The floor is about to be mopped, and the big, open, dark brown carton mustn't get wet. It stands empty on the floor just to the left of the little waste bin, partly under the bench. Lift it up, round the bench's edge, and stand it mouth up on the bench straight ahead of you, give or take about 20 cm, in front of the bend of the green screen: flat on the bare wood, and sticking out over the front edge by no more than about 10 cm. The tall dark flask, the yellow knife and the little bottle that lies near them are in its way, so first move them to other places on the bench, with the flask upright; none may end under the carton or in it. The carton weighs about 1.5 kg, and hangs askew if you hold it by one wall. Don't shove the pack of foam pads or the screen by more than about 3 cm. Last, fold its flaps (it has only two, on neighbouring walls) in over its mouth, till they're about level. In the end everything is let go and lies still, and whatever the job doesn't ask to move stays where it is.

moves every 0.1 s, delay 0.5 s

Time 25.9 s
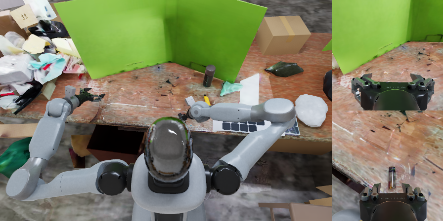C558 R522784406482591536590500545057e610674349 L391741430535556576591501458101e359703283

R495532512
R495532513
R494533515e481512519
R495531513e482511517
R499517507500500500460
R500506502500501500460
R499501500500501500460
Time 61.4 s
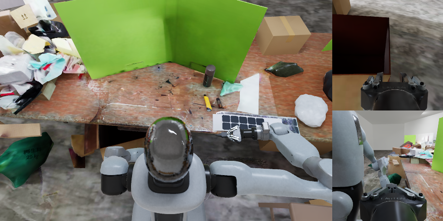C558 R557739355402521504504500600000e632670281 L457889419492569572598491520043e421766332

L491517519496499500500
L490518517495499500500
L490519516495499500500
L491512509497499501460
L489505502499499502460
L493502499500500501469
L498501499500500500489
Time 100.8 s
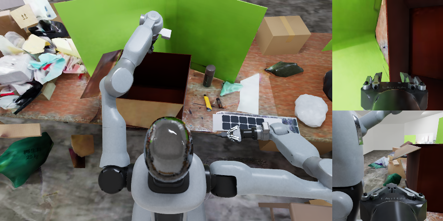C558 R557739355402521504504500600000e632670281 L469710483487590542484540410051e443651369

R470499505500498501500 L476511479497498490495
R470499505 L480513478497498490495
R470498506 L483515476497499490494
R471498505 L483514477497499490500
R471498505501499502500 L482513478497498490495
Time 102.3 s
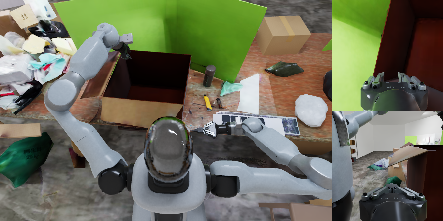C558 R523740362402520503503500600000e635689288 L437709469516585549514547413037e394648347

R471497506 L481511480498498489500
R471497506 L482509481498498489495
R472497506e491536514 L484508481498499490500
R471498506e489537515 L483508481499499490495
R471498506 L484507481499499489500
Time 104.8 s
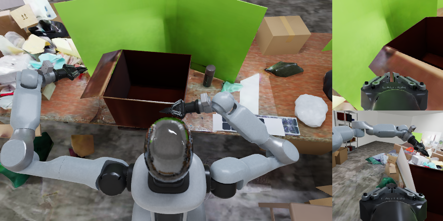C558 R484704375405531504499484599000e623719325 L379707442554548569565528429009e359681303

R504493530503500496500e497476515 L492517486500499491500
R505497531503500496500 L495518487500500491500
R504500531504499497500 L498523486499501492491
R504504530503499497500 L499524487499500493491
R504507529503500497500e494488511 L502527487500500493500
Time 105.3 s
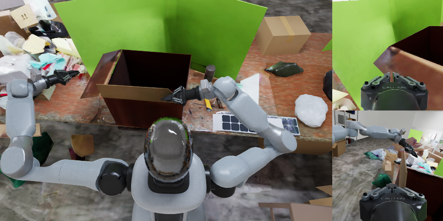C558 R486697386407536506497477597000e620711335 L369708437557538572571520433009e358686298

R504510528503500497500e495488509 L506530488500501493500
R505515526503499496500 L508532488499501494500
R504517524503499496500 L508532488499501494500
R503519520503500497500 L509531488500501493500
R503520517503500497500 L508533488499501494500
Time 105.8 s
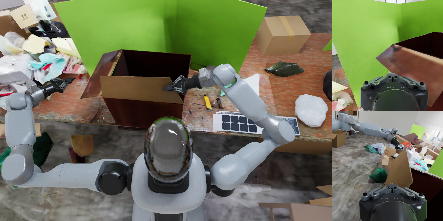C558 R487698400409542506493471596000e617705342 L364717432558529576577513437000e358692293

R502523512502499497500 L509532488499501494500
R501524509501499498500 L510530489500501494500
R501525508501499498500 L515526491499502495500
R501525508501499498500 L520522494499502496500
R506501504501500498514 L524512498499502497500
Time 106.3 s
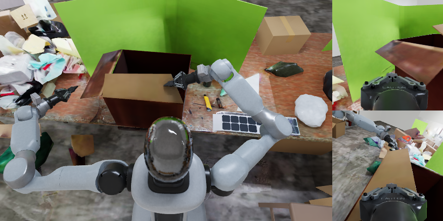C558 R489707411412547508490465593000e614703346 L363732428558522578579506439000e358694290

R511478499500500499506 L526510497498503498500
R514463499 L526505498500503498500
R509477501 L519503498500503498500e500506497
R514481497501501500527 L521505497499503499500e500507496
R521479490500500500528 L525507498498502499500
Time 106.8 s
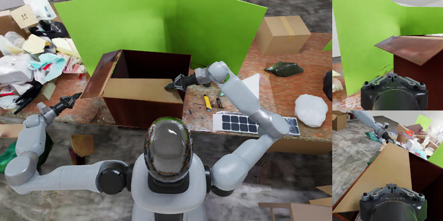C558 R490716415414550507487464592002e613704346 L367742426557518580581502441000e358694290

R525473489501500501520 L529504498499503498500
R524476488500500500540 L525496499499504498500
R526478486500501500536 L520493499498504499500
R526477486501501500526 L517489500499503500500
R517486491501500500508 L514493498500503499500
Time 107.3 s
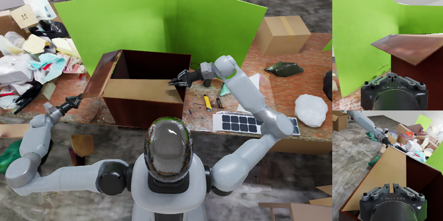C558 R498703413414550508487464592026e616700344 L374744428557518580581502442000e358696289

R522481487500500500537 L508479497499505499500
R534473480500500500536 L503464498497506500500
R525477489501501500526 L502460501499505501500
R507492498501500500509 L505476498499504500500
Re502491496 L507487496498504500500
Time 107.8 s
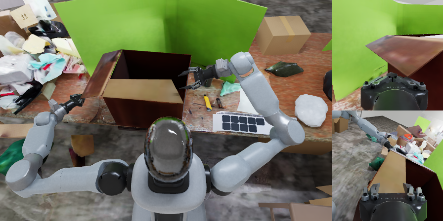C558 R510693407414550508488463592065e622696336 L379740430558519579580502440000e358698287

Re503490494 L507489496499504500500
R502500501 L508491497499503499500
L508494497498503499500
L508493496499504499500
L508493496499504500500
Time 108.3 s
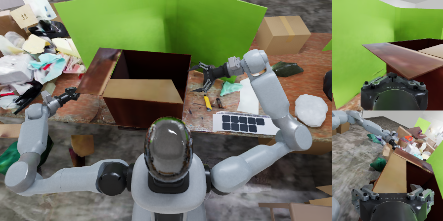C558 R518686401414550507487463592100e625693331 L378726430561523576577501437000e358698288

L507493497499503500500
Re502492496 L508495497499503499500
Re502492496 L509498496499503499500
L509501496499503499500
L509501496500503499500
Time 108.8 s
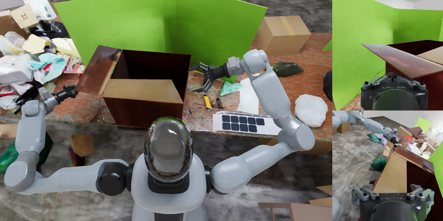C558 R518686401414550508487463592100e625691330 L378722430562524574576501436000e358697288

L509501496499503499500
L509502495499503499500
L509502495499503499500
L508501496
L508501496
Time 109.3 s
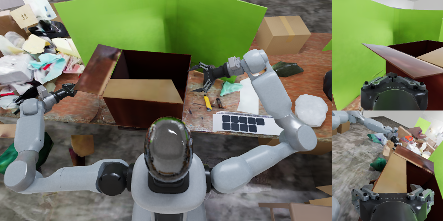C558 R518686402414550508487463592100e626689329 L378720431562524574576502435000e358697289

L509502496
L509502495499503498500
L509502495499503498500
L509502496
L509502496
L508502496
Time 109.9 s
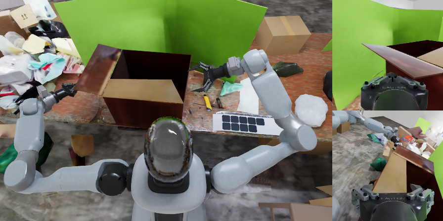C558 R518686402414550508487463592100e626689329 L378720431562524574576502435000e358697289

L517485493498506500500
L527468490496509500500
L535455492497509501500
L536459492497509502500
L541467491497509502500
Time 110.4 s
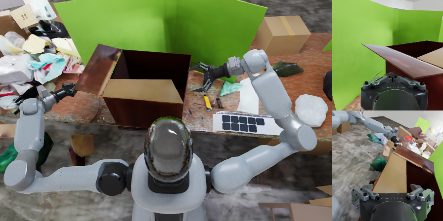C558 R518686402414550508487463592100e626689329 L378720431563524574576501435000e358696289

L543473491497508502500
L542483490497508502500
L539489490497507502500
L538494490497507502500
L539495490497508502500
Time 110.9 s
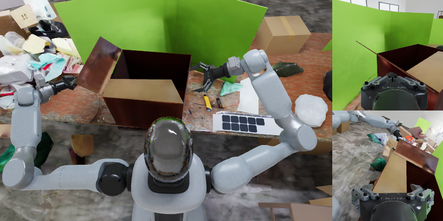C558 R518686402414550508487463592100e626689329 L389702429568530566570500428000e358693292

L539498490496507502500
L539500489497507501500
L539504488497507501500
L538508489496507502500
L538512489496508502500e502484505
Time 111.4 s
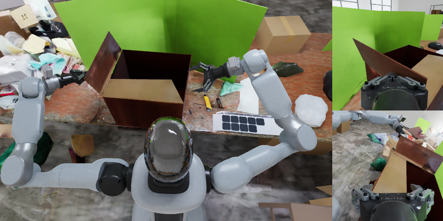C558 R518686402414550508487463592100e626689329 L405696427571536560564500423000e358690294

L537516489496507501500
L533521489496507502500
L532522489496507502500
L528524490496507501500
L525526489496507501500
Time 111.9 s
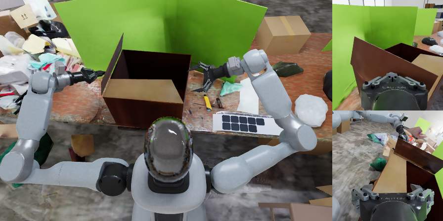C558 R518686402414550508487463592100e626689329 L419696425573542554559501419000e358685297

L520528491496505501500
L519527491497505501500e503488506
L517528491497506501500e503486507
L516528491496506501500
L507500488496504500514
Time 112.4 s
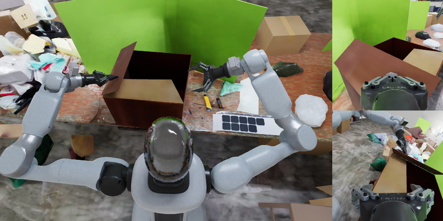C558 R518686402414550508487463592100e626689329 L430706424575547547553500415000e359679300

L497473486497502499506
L490459492500501498521
L485465495499500498517
L480469499498498499540e503486497
L477469503498497499540e504481498
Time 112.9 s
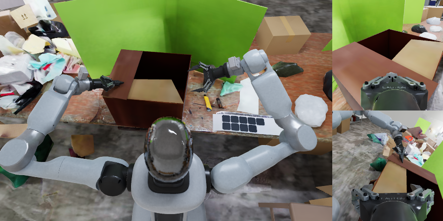C558 R518686402414550508487463592100e626689329 L434715422575551542550499413002e360675301

L476471504498497499540
L475471504498496499540
L488484500498499499540
L501496497499501499528e503491500
L507505495498502499513e502495500
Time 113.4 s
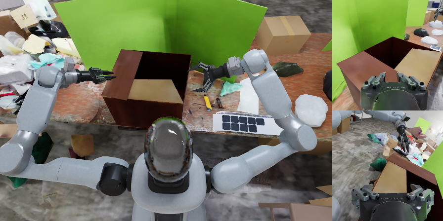C558 R518686402414550508487463592100e626689329 L423694423573550547554501416048e360673299

L509504494498503499500
L509504494498503499500
L508505494498503499500
L508504494498503499500
L508504494498503499500
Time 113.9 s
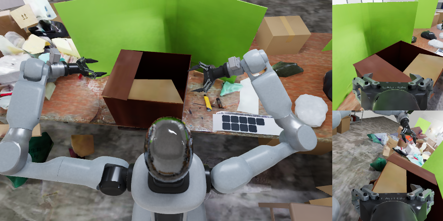C558 R518686402414550508487463592100e626689329 L414686426570550552559501419101e362668299

L508504494498503499500
L508504494498503499500
L508504495498503499500
L506503496
L504501498
L503501498
L503501498
L503501498
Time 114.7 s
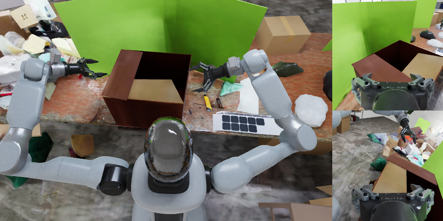C558 R518686402414550508487463592100e626689329 L415687425571550550558499418101e362667299

L503501498
L503501498
L502501498
L502500499
hold
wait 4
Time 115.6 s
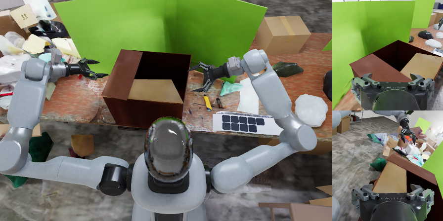C558 R518686402414550508487463592100e626689329 L416687425572550549557499418101e362667299

hold
hold
hold
hold
hold
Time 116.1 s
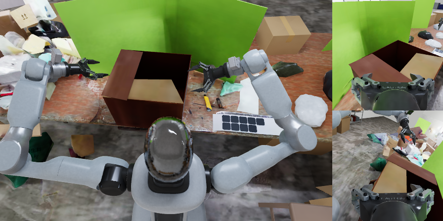C558 R518686402414550508487463592100e626689329 L416687425572550549557499418101e362667299

hold
hold
hold
hold
hold
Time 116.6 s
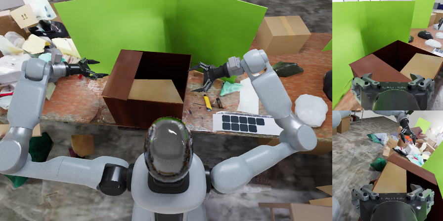C558 R518686402414550508487463592100e626689329 L416687424572550549557499418101e362667299

done
